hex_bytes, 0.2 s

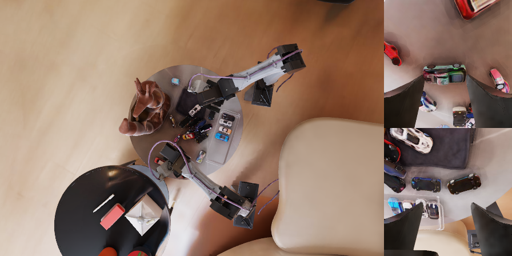R 99 1201 180, -25 97 0, 32 8 94, 77. L -63 1263 -99, -20 97 -13, -56 0 83, 66. Camera 1290, -1 100 4, 100 1 0

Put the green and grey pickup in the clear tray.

7FB8088037FC80580A1D28087F87EF800800800B1B
